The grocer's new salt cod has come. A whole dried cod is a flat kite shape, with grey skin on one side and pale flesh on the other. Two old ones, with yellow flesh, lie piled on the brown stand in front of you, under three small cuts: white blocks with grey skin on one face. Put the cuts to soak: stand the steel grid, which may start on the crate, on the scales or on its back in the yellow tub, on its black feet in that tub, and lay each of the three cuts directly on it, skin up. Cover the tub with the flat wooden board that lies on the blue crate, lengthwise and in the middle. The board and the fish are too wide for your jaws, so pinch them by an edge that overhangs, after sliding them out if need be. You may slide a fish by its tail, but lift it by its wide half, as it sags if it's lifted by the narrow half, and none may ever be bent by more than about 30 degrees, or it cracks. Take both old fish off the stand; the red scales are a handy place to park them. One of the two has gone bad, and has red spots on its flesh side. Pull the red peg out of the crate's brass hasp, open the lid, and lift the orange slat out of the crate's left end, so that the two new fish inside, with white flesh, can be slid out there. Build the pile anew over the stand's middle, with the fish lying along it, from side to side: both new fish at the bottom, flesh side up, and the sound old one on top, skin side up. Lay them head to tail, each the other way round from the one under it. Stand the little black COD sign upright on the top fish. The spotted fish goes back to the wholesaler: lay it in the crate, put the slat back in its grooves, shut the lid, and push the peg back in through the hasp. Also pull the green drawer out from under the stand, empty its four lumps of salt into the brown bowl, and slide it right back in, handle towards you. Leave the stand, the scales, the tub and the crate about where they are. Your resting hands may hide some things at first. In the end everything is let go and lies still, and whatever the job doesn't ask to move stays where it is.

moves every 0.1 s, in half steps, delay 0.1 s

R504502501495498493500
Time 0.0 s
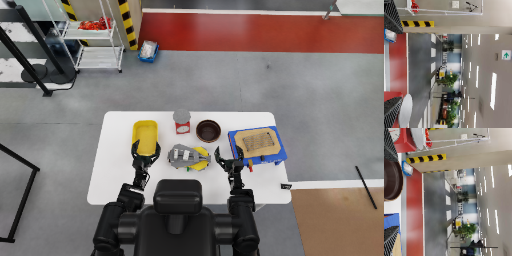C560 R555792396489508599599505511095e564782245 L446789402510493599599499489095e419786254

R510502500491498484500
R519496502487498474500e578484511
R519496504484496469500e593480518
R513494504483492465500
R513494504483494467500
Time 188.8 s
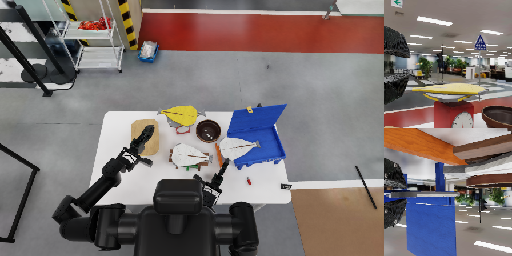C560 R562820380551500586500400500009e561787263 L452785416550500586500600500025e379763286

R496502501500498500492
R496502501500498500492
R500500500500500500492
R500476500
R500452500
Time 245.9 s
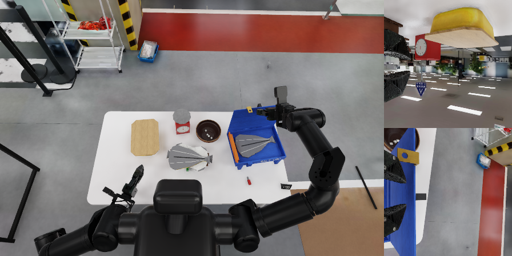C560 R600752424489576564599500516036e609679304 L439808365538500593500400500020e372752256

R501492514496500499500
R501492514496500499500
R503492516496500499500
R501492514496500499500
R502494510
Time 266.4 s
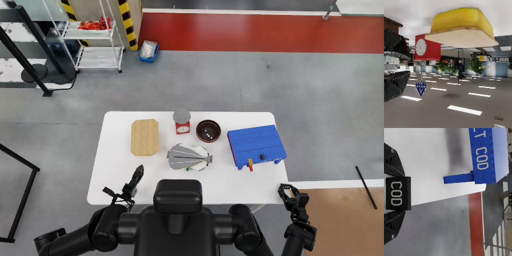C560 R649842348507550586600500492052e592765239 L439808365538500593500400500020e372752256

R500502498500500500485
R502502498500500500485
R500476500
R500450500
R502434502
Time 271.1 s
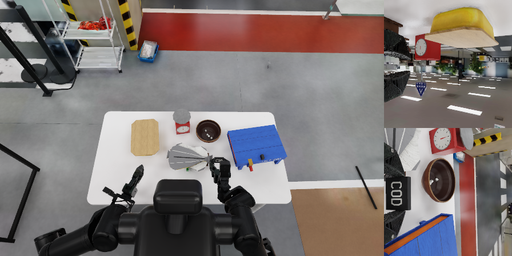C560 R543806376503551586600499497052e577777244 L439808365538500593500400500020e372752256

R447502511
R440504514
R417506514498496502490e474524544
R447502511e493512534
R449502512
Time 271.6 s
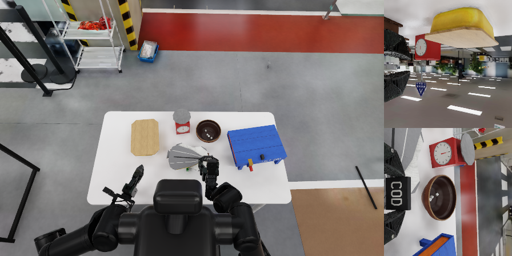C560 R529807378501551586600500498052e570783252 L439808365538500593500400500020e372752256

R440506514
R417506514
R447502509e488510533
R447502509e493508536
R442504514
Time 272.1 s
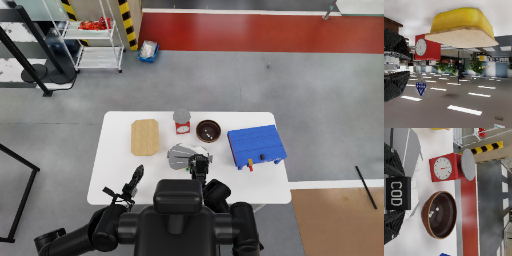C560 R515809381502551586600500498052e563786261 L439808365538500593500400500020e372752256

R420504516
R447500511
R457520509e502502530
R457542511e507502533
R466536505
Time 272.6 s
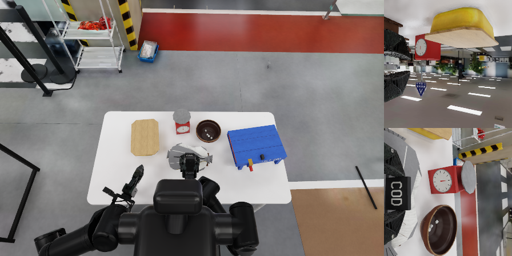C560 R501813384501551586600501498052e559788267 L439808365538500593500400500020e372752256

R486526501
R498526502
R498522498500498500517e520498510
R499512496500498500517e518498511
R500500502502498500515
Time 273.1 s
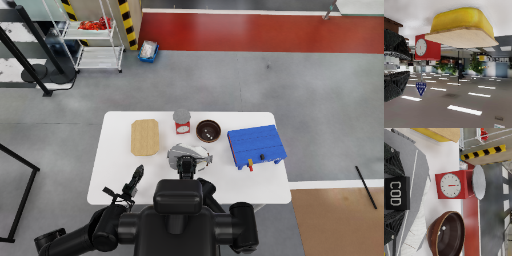C560 R500818384500551586600501499057e561788270 L439808365538500593500400500020e372752256

R500500500500500500507
hold
hold
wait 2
R498478468
R499458433
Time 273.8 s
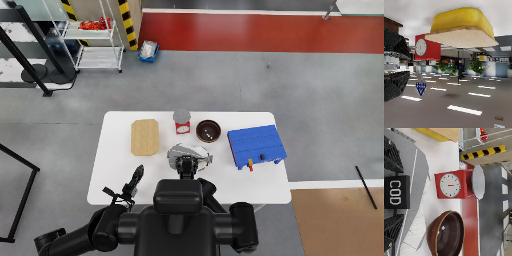C560 R500817382501551586600500499067e562787269 L439808365538500593500400500020e372752256

R496430427
R499412441
R498436472e507498503
R498476492e510500508
hold
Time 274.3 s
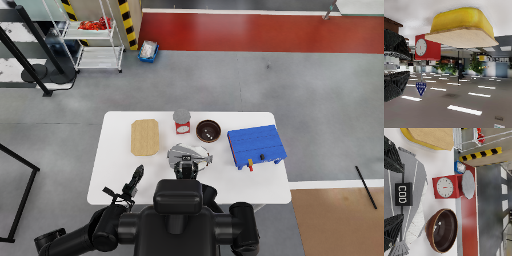C560 R499803371500551586600501499067e563787265 L439808365538500593500400500020e372752256

hold
hold
hold
hold
hold
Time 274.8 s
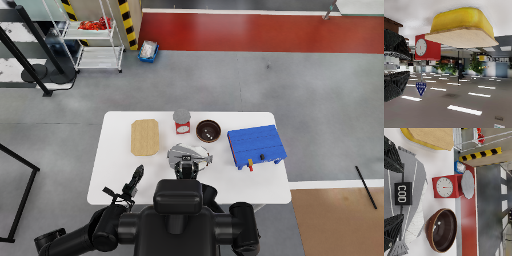C560 R500803371500551586600501499067e564787265 L439808365538500593500400500020e372752256

hold
hold
hold
hold
hold
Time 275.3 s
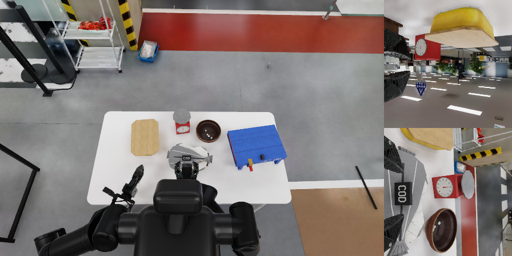C560 R500803371500551586600501499067e564787265 L439808365538500593500400500020e372752256

hold
hold
hold
hold
hold
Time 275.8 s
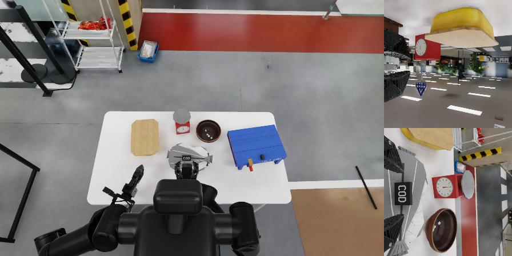C560 R500803371500551586600501499067e564787265 L439808365538500593500400500020e372752256

done
